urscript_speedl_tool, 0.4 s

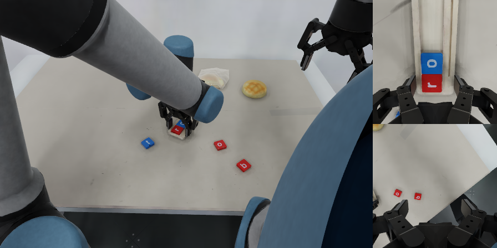R 299 281 445, 1 100 2, 74 0 -67, 85. L -18 569 567, -1 100 -1, 88 0 -48, 58. Camera 593, 1 70 72, 100 -1 0

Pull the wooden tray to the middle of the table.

speedl(in_tool([-0.102, -0.096, 0.169, 0.03, -0.11, 0.57]), a=5) # right
rq_move(0) # right
speedl(in_tool([-0.118, 0.031, -0.016, 0.00, 0.00, 1.00]), a=5) # left
rq_move(112) # left
